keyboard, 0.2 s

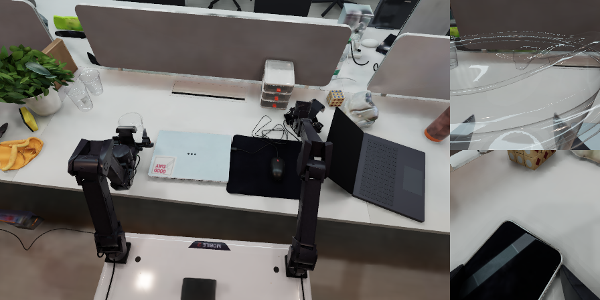R 421 931 814, 51 57 64, 70 15 -69, 86. L -349 861 667, -3 8 100, 100 0 3, 76. Camera 947, 2 83 56, 100 -3 0

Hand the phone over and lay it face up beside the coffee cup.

R> d1 w4 L> a1 f7 s1 x11
